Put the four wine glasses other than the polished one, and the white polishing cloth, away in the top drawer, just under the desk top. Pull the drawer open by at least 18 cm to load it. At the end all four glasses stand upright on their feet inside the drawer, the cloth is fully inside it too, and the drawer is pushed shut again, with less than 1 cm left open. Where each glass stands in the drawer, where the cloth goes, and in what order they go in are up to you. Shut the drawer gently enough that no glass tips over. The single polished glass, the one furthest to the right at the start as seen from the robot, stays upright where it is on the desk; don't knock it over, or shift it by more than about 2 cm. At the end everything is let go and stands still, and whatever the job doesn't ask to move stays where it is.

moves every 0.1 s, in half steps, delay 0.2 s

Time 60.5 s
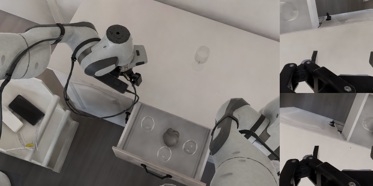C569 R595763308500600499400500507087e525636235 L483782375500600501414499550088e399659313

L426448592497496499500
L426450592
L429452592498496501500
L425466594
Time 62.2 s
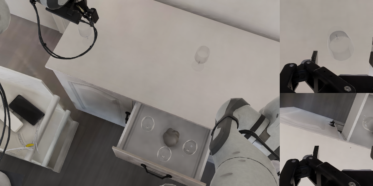C569 R595763308500600499400500507087e525636235 L445767424500600499410500544088e387666326

L501552502
L500544500
L498520501503498501460
L498506501503498501460
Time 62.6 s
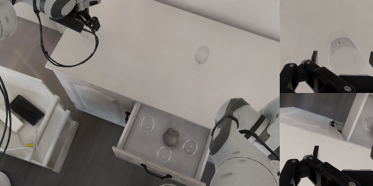C569 R595763308500600499400500507087e525636235 L446781424500600499410501545088e388669328

L498496501501500502460
L497498499500500500460
L497500499500500500460
L500500500500500500460
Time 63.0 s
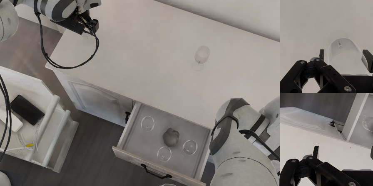C569 R595763308500600499400500507087e525636235 L446782424500600500410500544062e388670329

L501478497500500500460
L503456494500500500460
L521440457500502500460
L541446423498504501490
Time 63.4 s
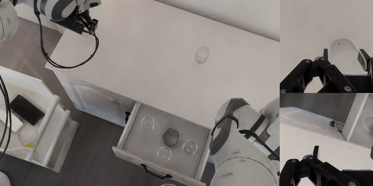C569 R595763308500600499400500507087e525636235 L445779424500600500410500544055e388669328

L559476391500506500490
L563498387502506499490
L561512383501506497490
L561508383499506498490
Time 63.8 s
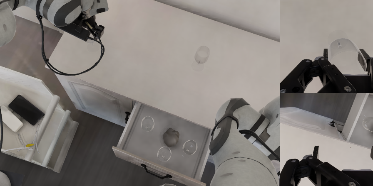C569 R595763308500600499400500507087e525636235 L455771407499600500412499547055e389659319

L562502385500506500490
L564502384500506500490
L564504384502506499490
L561504386502506499490
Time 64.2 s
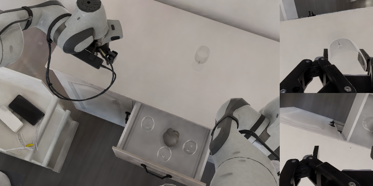C569 R595763308500600499400500507087e525636235 L468772383499600499415500552055e392653309

L561504386502506499490
L563506387500506500490
L564508388500506500490
L563510389500506500490
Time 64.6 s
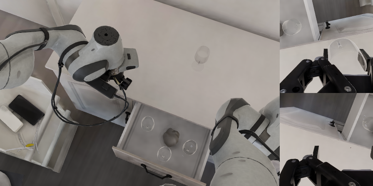C569 R595763308500600499400500507087e525636235 L484774355500600499418500557055e396649300

L563514389502506499490
L562516388
L558518401502504499490
L552518414500506500490
